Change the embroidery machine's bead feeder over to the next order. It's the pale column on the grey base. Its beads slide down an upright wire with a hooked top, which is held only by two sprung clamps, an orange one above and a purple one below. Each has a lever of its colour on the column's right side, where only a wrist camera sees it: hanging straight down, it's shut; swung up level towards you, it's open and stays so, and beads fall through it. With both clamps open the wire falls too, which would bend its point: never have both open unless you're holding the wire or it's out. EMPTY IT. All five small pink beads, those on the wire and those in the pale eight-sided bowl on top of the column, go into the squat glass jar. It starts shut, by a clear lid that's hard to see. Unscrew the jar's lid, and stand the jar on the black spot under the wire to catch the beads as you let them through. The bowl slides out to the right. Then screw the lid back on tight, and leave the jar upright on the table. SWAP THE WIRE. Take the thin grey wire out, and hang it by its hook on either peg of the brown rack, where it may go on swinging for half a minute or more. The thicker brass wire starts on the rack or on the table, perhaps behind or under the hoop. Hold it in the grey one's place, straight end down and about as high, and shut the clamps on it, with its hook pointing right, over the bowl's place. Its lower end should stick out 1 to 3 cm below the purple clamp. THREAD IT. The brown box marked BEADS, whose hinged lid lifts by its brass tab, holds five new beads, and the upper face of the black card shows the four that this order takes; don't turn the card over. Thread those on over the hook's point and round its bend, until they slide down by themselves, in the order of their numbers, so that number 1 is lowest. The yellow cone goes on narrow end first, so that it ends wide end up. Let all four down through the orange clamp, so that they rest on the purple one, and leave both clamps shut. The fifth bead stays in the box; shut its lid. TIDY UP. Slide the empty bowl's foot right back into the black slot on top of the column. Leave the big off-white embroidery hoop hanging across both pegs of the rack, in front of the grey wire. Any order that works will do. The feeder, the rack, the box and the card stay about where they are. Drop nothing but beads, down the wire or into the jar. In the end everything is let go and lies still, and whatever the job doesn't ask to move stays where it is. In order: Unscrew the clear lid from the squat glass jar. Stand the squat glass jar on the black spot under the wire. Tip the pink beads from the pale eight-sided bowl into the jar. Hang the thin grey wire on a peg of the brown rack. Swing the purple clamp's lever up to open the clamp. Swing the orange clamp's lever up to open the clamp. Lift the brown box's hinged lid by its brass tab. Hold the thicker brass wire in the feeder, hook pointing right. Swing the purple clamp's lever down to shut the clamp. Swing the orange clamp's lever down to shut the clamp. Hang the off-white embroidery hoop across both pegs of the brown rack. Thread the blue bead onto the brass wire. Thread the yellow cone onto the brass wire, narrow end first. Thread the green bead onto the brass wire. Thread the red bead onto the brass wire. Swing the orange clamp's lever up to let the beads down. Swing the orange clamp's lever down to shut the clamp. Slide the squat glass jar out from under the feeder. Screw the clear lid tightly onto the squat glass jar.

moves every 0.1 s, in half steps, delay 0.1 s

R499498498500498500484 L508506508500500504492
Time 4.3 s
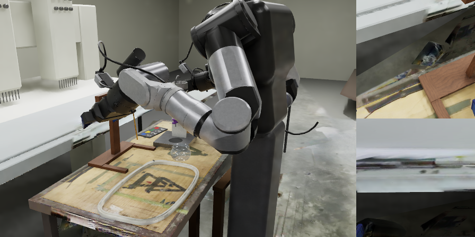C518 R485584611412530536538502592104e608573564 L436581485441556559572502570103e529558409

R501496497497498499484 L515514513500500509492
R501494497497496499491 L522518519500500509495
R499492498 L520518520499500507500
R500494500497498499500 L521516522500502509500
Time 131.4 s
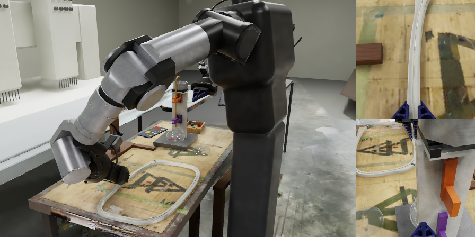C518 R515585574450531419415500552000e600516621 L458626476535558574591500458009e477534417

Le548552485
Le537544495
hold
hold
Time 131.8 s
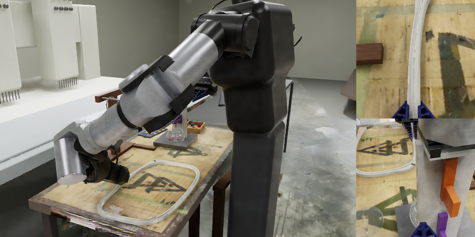C518 R515585574450531419415500552000e600516621 L458626476534557574591500458009e485543414

hold
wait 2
L500488500
L500476500
L498480501
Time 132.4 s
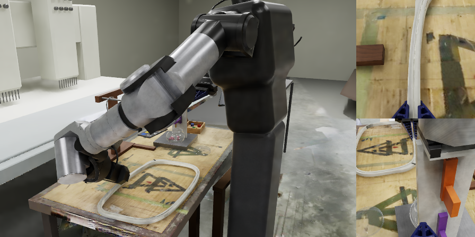C518 R515585574450531419415500552000e600516621 L458625476534557575591500459009e486542413

L501480502
L503474501502500504491
L503470501
L505470502502500504491
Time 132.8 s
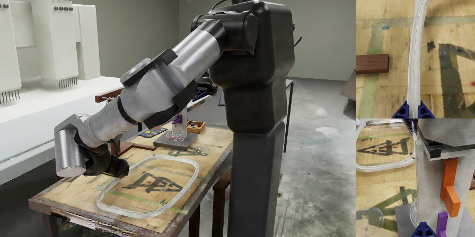C518 R515585574450531419415500552000e600516621 L458620477533557575591502459009e486538410

L502470504
L503478503502502504491
L503478503502502505491
L506472504504500509491
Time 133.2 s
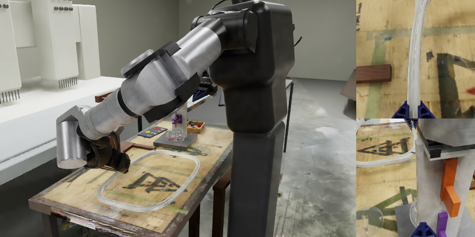C518 R515585574450531419415500552000e600516621 L459615477531558576591505459009e488534407

L507470506505500511491
L509472505504500509491
L507470506504500509491e506464484
L507470506504502509491e507464486
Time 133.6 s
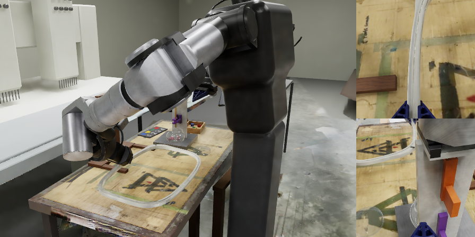C518 R515585574450531419415500552000e600516621 L459609478527557578591513460009e490528403

L511474504503502507491
L509474505506500508491
L507472506504500509491
L507472506504500509491
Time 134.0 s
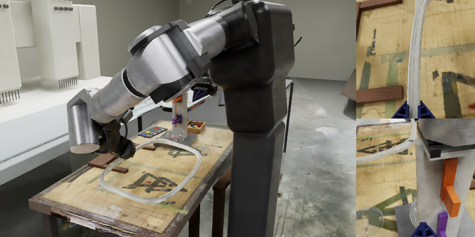C518 R515585574450531419415500552000e600516621 L461604479523556579589520460009e493522400

L509470505505500511491
L511472504505500511491
L509470505504500509491
L507472506504500509491
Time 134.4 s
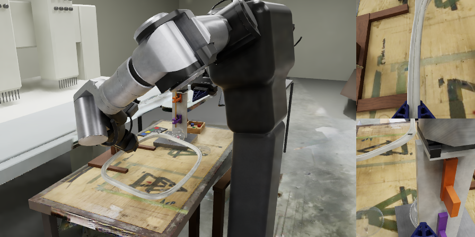C518 R515585574450531419415500552000e600516621 L462598480518555581588528461009e496517398

L507472506504502509491
L510472507504502509491
L508472508505500511491
L508472508507500510491
